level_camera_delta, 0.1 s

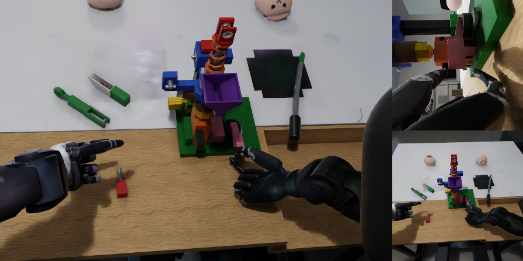R 187 798 466, -75 5 66, 4 100 -4, 35, tips -3 94 169, -5 146 186, -16 93 120, -33 96 122, -55 97 120. L -57 692 411, 84 19 50, -45 77 45, 47, tips -1 104 160, -1 174 167, 8 104 106, 27 105 107, 46 109 110. Camera 849, 11 83 54, 99 -13 0

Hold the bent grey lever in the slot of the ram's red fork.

R509496495501502500506t500500500i500500500 L500500500500500500504t500501500i500500500
